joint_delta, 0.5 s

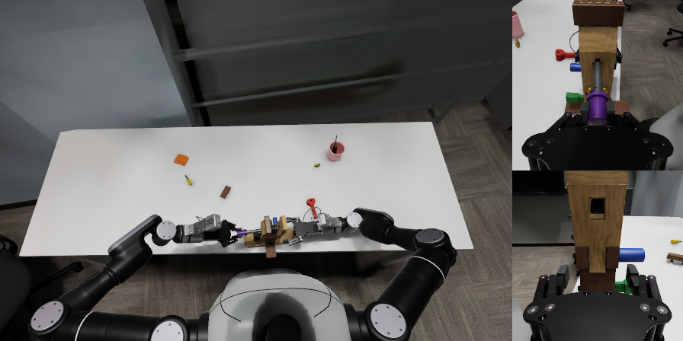R joints 68 49 -124 -81 76 -54 50, 307 -65 97, -7 100 -1, 100 7 0, 62. L joints -84 82 110 -122 -54 3 -39, 293 101 167, 8 -87 -48, -100 -9 0, 17. Camera 59 29 1159, 43 0 -90, -5 -100 -2

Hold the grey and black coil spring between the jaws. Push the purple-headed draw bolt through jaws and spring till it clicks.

R477491519509489504491501 L500500500500500500500483
